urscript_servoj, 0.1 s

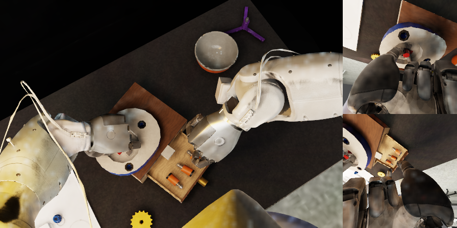R joints 120 -54 -47 115 -144 -25 32, 328 -117 157, 23 11 -97, 15 -99 -7, 28, tips -44 -75 195, -40 -113 198, -22 -78 99, -2 -81 93, 16 -87 81. L joints 112 -10 -64 71 -103 -46 37, 439 47 104, 9 -7 -99, -12 -99 6, 16, tips -40 83 188, -40 112 194, -20 79 100, 0 81 94, 18 85 83. Camera 222 31 955, 26 -15 -95, -50 -86 0
servoj([2.1012, -0.9405, -0.8149, 2.0039, -2.5067, -0.4309, 0.5672]) # right
rq_move(181) # right
set_thumb([-0.044, -0.075, 0.195]) # right
set_index([-0.040, -0.113, 0.198]) # right
set_middle([-0.022, -0.078, 0.099]) # right
set_ring([-0.002, -0.081, 0.093]) # right
set_little([0.016, -0.087, 0.081]) # right
servoj([1.9606, -0.1793, -1.1154, 1.2472, -1.8004, -0.8053, 0.6444]) # left
rq_move(214) # left
set_thumb([-0.040, 0.083, 0.188]) # left
set_index([-0.040, 0.112, 0.194]) # left
set_middle([-0.020, 0.079, 0.100]) # left
set_ring([0.000, 0.081, 0.094]) # left
set_little([0.018, 0.085, 0.083]) # left

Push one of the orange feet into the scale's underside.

rq_move(183) # right
servoj([1.9698, -0.1814, -1.1130, 1.2535, -1.7935, -0.7984, 0.6534]) # left
rq_move(255) # left
